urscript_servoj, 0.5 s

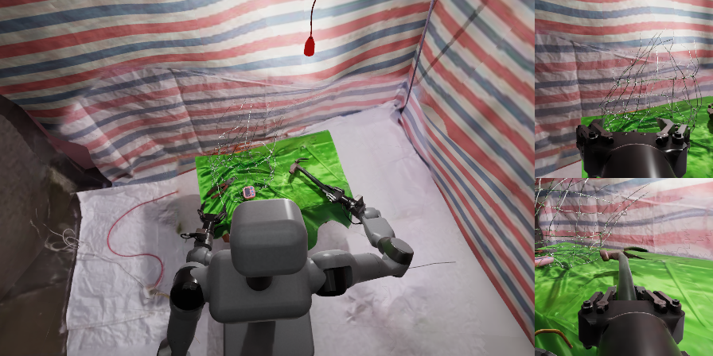R joints -45 34 -22 55 63 32 -41, 526 -351 58, 73 63 -26, 65 -76 -4, 29. L joints 100 -72 -29 -130 -14 14 -2, 416 196 222, 95 -16 -27, -17 -99 0, 88. Camera -135 -31 1480, 46 -2 -89, -8 -100 -2
servoj([-0.7871, 0.5992, -0.3869, 0.9592, 1.1062, 0.5567, -0.7214]) # right
rq_move(170) # right
servoj([1.7472, -1.2624, -0.5049, -2.2651, -0.2501, 0.2403, -0.0399]) # left
rq_move(0) # left

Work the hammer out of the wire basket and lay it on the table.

servoj([-0.8156, 0.6611, -0.2957, 0.9722, 1.0960, 0.4658, -0.5006]) # right
rq_move(255) # right
